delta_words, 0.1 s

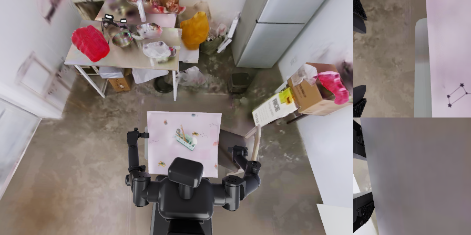R 673 1487 289, 54 84 8, 26 -25 93, 51. L -413 1362 439, -19 95 25, 2 26 -97, 82. Camera 1889, -1 90 43, 100 1 0

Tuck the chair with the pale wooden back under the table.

R right 4 down 6 near 2 tipleft 1 close 1 L right 0 tipaway 0
